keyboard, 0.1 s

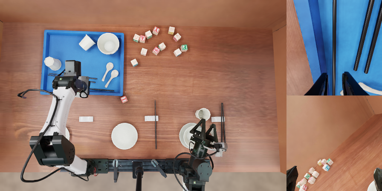R 305 739 -67, 35 -1 94, 73 63 -26, 91. L -270 882 111, 0 100 6, 8 -6 99, 17. Camera 940, 3 100 8, 100 -3 0

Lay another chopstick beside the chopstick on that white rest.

L> f5 w1
